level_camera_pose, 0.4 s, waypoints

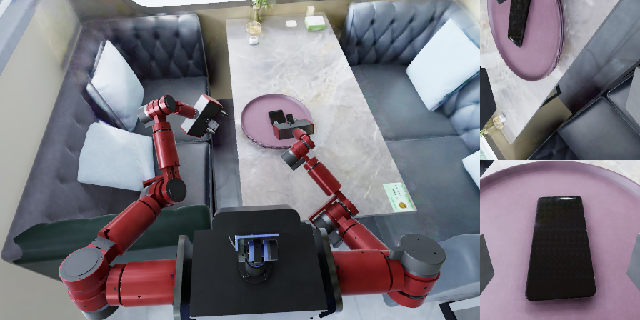R 187 957 846, -17 55 82, 98 0 20, 78. L -105 836 746, 47 78 42, -60 62 -50, 78. Camera 1366, -1 83 56, 100 2 0
R547739461483555582598500520078 L474709436547578542440562450078

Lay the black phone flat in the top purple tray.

done
